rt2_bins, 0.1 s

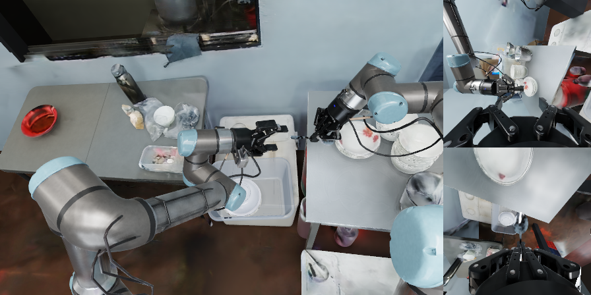R 574 -123 218, -17 50 -85, -95 -31 0, 5. L 540 -18 269, 29 -89 -36, -11 34 -93, 88. Camera -7 -6 1072, 53 18 -83, 9 -98 -16

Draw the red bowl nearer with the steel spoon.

0 128 128 128 128 128 128 255 128 128 128 128 128 128 0
